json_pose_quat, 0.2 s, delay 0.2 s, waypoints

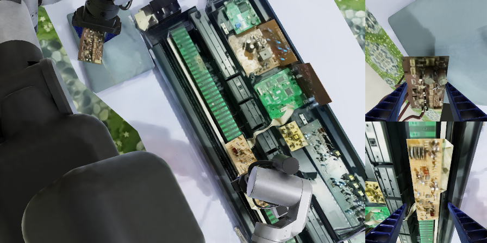R 349 -56 109, 7 9 -99, -100 0 -7, 77. L 119 512 86, -39 3 -92, 80 -49 -35, 69. Camera 151 -15 1227, 8 15 -99, 89 -45 0
{"right": {"position": [0.349, -0.056, 0.109], "rotation": [0.057, -0.707, 0.705, 0.007], "gripper": 0.077}, "left": {"position": [0.119, 0.512, 0.086], "rotation": [0.114, -0.847, -0.492, 0.163], "gripper": 0.069}}

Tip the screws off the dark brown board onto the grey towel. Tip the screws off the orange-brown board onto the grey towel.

{"right": {"position": [0.339, -0.135, 0.149], "rotation": [0.062, -0.704, 0.708, 0.006], "gripper": 0.079}, "left": {"position": [0.120, 0.512, 0.089], "rotation": [0.202, -0.834, -0.493, 0.145], "gripper": 0.029}}
